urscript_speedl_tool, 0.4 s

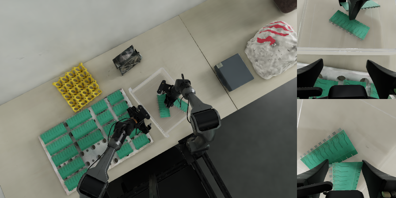R 125 1083 173, -18 97 -14, 42 20 89, 73. L -24 1036 60, 37 88 28, 62 -1 -79, 98. Camera 1111, 0 99 15, 100 0 0

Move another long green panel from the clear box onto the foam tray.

speedl(in_tool([-0.001, 0.005, -0.002, -0.03, 0.05, 0.14]), a=5) # right
rq_move(76) # right
speedl(in_tool([0.009, 0.005, 0.028, 0.03, 0.02, -0.02]), a=5) # left
rq_move(0) # left
